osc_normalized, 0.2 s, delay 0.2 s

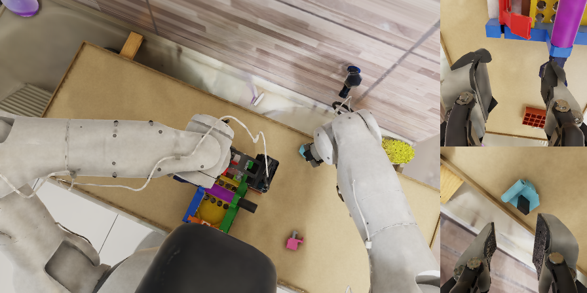R 458 -145 117, 10 -3 -99, -72 69 -9, 35. L 320 65 204, 12 -6 -99, -99 -1 -12, 43. Camera 189 1 1060, 19 8 -98, 40 -91 0

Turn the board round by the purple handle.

[0.000, 0.000, 0.000, 0.000, 0.000, 0.000, 0.41, -0.057, -0.047, -0.052, 0.009, 0.028, -0.002, 0.26]
